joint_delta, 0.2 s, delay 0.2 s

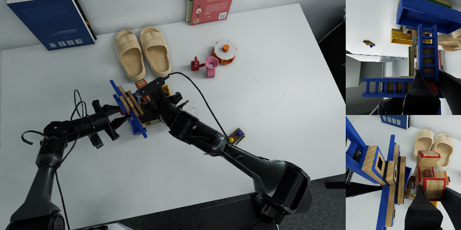R joints 45 104 -92 -22 40 34, 390 21 222, 63 27 -73, 39 -92 -1, 31. L joints 0 98 -64 -71 57 -71, 381 123 173, 32 -80 -51, 93 36 1, 31. Camera 118 13 930, 29 -6 -96, -19 -98 0

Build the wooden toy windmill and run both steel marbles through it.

R500500500500500500487 L498509501484494502486
